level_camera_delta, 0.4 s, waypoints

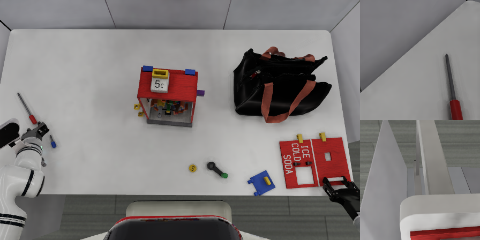R 476 840 22, -5 69 73, -100 0 -7, 50. L -471 835 190, -40 74 54, 81 2 58, 32. Camera 866, 0 97 25, 100 0 0

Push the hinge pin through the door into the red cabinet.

R500500500500500500457 L486504524502500500499
